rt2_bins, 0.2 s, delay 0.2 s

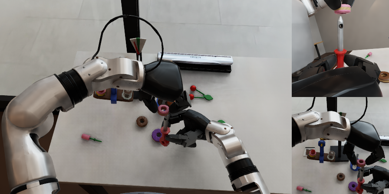R 249 -49 85, -43 90 11, 86 44 -24, 15, tips -12 67 124, -12 90 121, -48 37 56. L 275 -40 185, -24 2 -97, -9 -100 0, 26, tips 22 69 121, 25 102 127, 51 42 48. Camera 0 -6 709, 50 1 -86, 1 -100 -1

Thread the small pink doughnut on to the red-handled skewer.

0 128 128 128 128 128 128 255 128 128 128 128 128 128 128 128 128 129 129 129 128 127 130 255 128 128 128 128 128 128 128 128 128
